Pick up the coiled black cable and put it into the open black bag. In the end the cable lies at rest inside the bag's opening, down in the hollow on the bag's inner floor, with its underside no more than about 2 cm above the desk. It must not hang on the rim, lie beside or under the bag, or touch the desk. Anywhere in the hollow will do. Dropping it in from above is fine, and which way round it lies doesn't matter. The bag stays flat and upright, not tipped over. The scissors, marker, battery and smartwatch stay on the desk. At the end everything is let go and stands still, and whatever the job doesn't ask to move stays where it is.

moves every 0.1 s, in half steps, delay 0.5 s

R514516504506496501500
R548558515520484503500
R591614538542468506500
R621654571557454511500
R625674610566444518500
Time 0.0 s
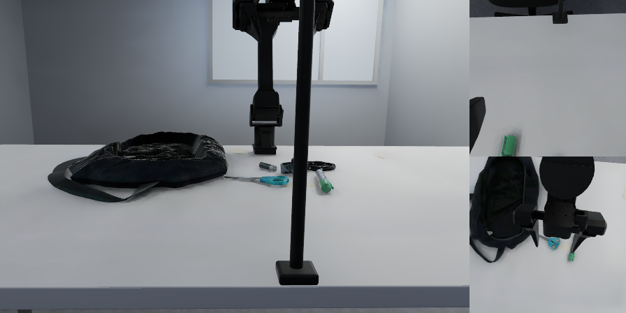C511 R525481431502567426400501499086

R608668642567440526500
R579648660564442530500
R547616655556448533500
R519582626542458529500
R504546580526474518500
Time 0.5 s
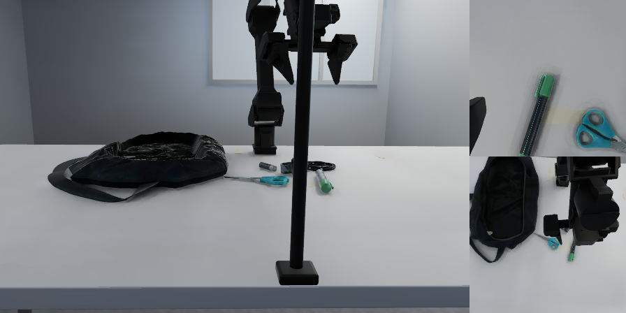C511 R549513449514592463406500465086

R499518532511490508500
R499504504
R502500498
hold
hold
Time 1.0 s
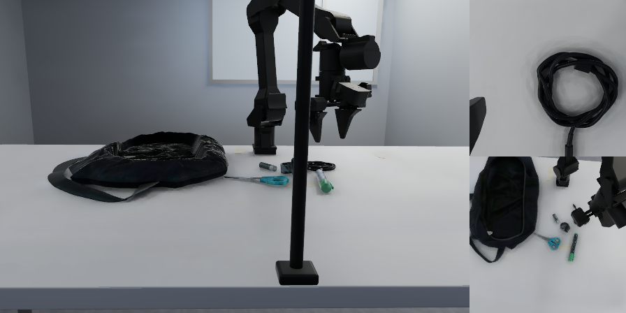C511 R557535478499600502424501435086

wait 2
R500510500498500500460
R497524504498500500460
R497532504500498500472
R497530504500500500493
R498528502500500500509
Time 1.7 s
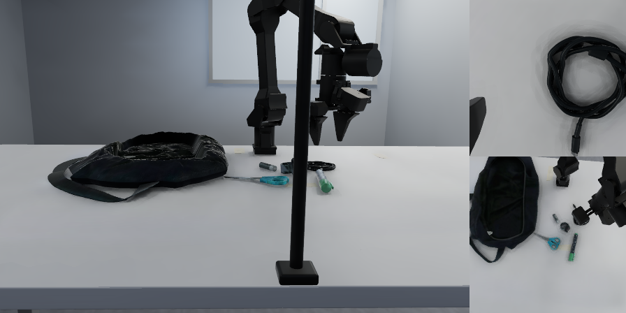C511 R557535478498600503424501434086

R497530504
R499526504
R500526502
R500528502
R498530502
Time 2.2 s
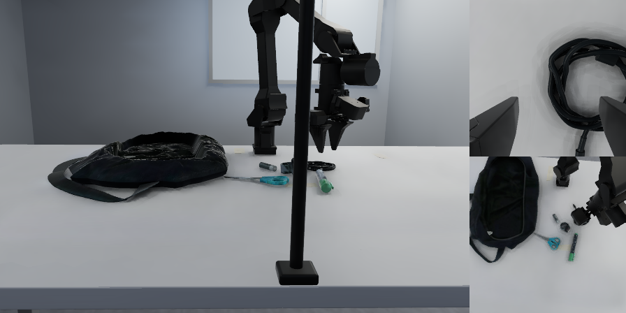C511 R557542479499600502425501434041

R500518502500500500460
R500506502500500500460
R500502502500500500472
R500500500500500500492
R498500500500500500493
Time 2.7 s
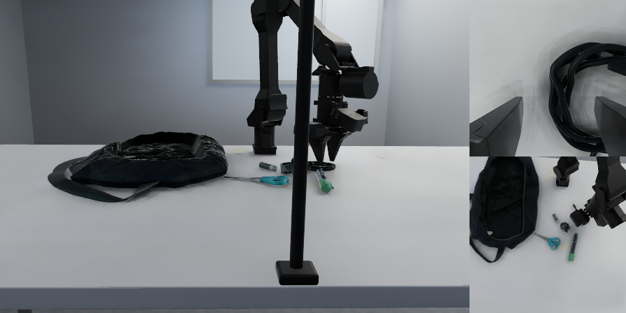C511 R557549480499600502425501434035

R500500500500500500493
R500500502500500500493
R500486500
R500470500
R500442500
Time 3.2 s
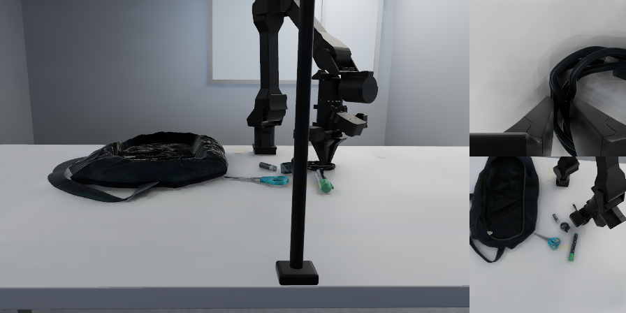C511 R557549480499600502425501434007

R500422500
R488406486500508500493
R476402472500518500493
R460406458500528500493
R451416452500534500493
R468452469500522500493
R490484488500508500493
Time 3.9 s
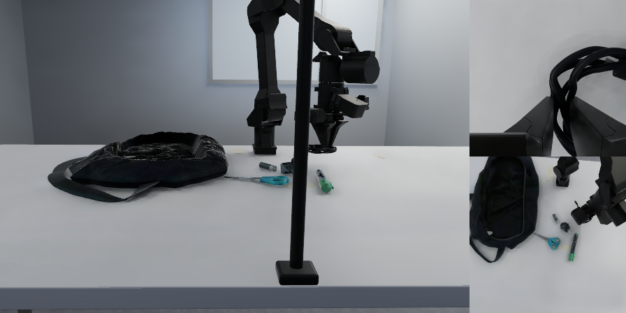C511 R556534479499600502424501435007

hold
hold
hold
hold
R496502497
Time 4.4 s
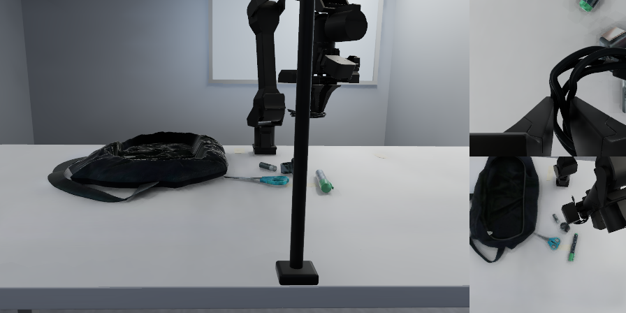C511 R549519471499600502413500451007

R487504490500504500493
R475506478500510500493
R460508468500514500493
R445510461500518500493
R432514457500522500493
R418518455500526500493
R405518459500528500493
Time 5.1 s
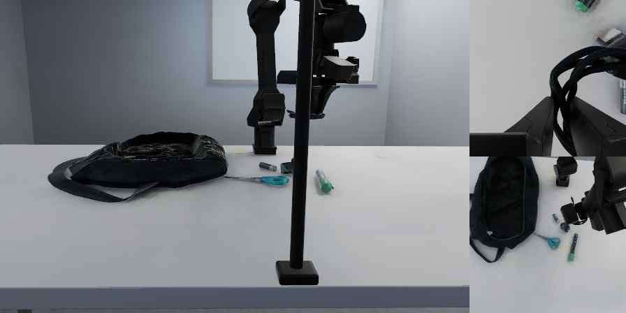C511 R546519469499600502411500454007

R390518465500530500493
R381520474500530500493
R375522485500530500493
R371524499502532500493
R369524511500532500493
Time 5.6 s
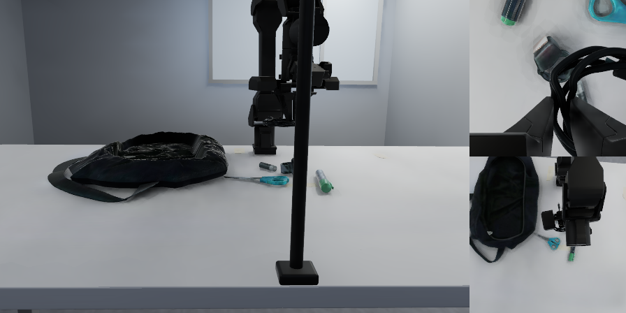C511 R529523458500600503404501473007

R373524523500530500493
R380522532500528500493
R391522540500526500493
R404518544500524500493
R420518545500520500493
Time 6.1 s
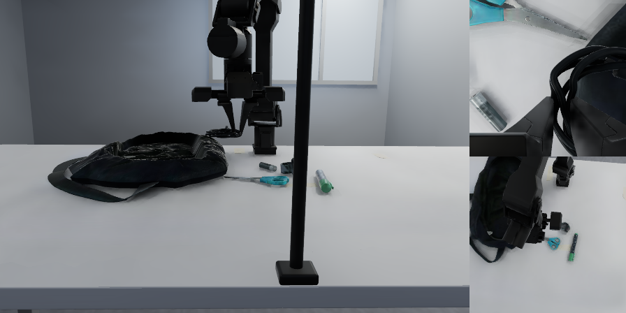C511 R494529457501600503400501503007

R435514539500516500493
R453510531500512500493
R473506518500506500493
R489504506
hold
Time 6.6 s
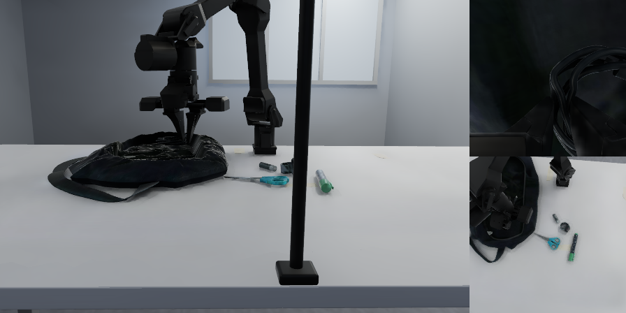C511 R471534467502600502403502524007

hold
hold
hold
hold
hold
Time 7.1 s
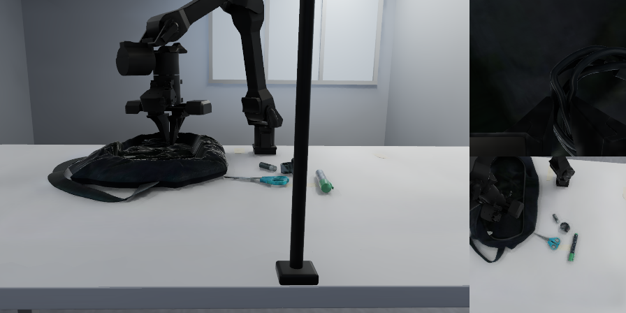C511 R466535470502600502404502528007

R500518500
R500554500
R502564500
R502538500
R500510500
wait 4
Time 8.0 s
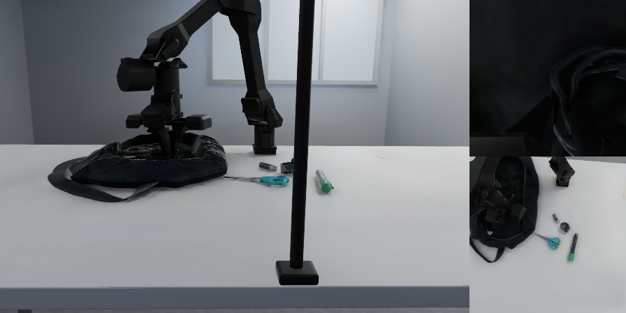C511 R466545469502600502404501527007

R500498500500500500525
R498496500500500500525
R498492500500500500522
R500490500
R500468500500500500517
R500448500500500500517
R500422500500500502508
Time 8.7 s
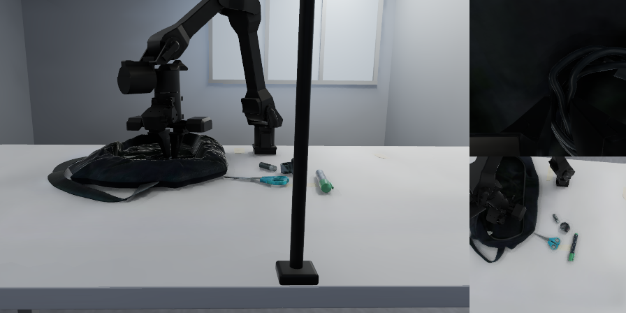C511 R466544470502600502404502527031

R500408500
R500400500
R500400502
R500440502
R502480500
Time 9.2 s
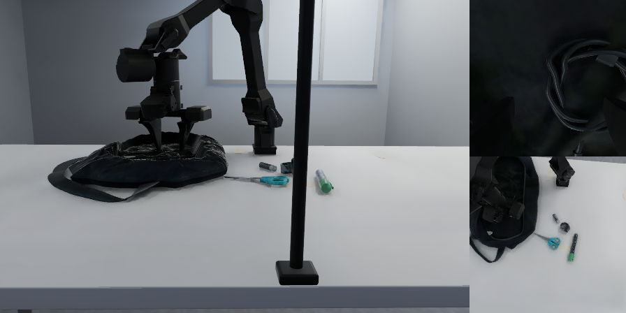C511 R466535470502600502404502527048

hold
hold
hold
hold
hold
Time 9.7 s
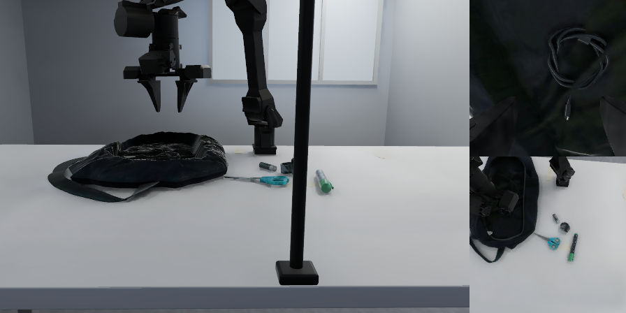C511 R465517469502600502404501527048

hold
hold
hold
hold
hold
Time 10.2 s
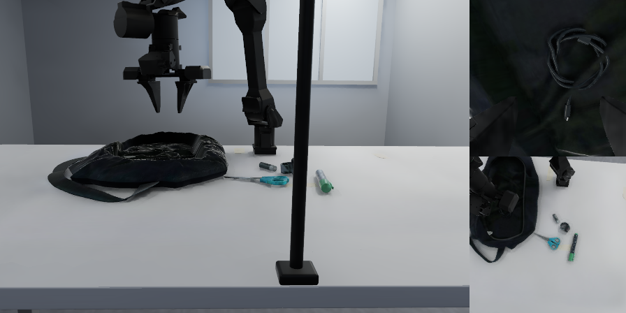C511 R465517469502600502404501527048

hold
hold
hold
hold
hold
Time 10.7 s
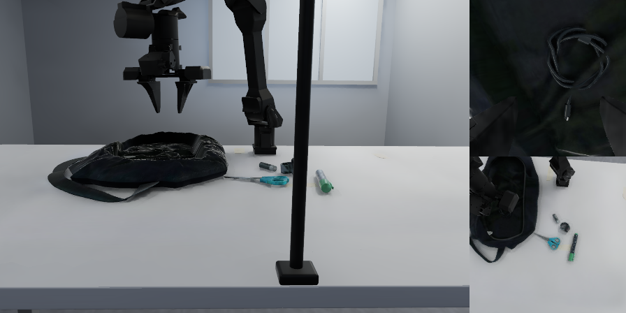C511 R465517469502600502404501527048

done
